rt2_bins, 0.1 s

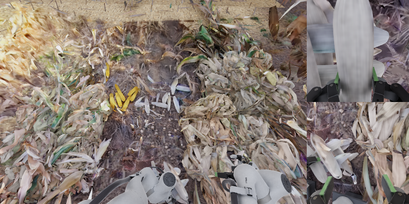R 351 -414 586, 24 37 -90, 10 -93 -36, 90. L 292 -68 377, 3 5 -100, -56 83 2, 56. Camera 146 -10 1547, 61 4 -79, 6 -100 0

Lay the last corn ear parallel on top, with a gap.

0 128 128 128 128 128 128 1 128 128 128 128 128 128 10
